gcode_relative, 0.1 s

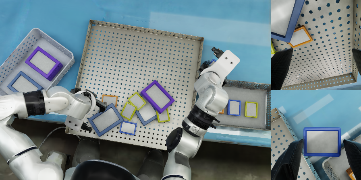R 430 -220 87, 56 -23 -80, -45 -89 -6, 57. L 241 138 72, 29 1 -96, 25 96 8, 82. Camera 135 -35 966, 19 5 -98, 25 -97 0

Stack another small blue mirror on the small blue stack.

T1 G91 G1 X-4.5 Y-9.6 Z1.1 A0.7 B0.6 C-4.1 S38.1
T2 G91 G1 X-3.1 Y-4.7 Z-2.0 A-0.1 B0.7 C-2.0 S82.5
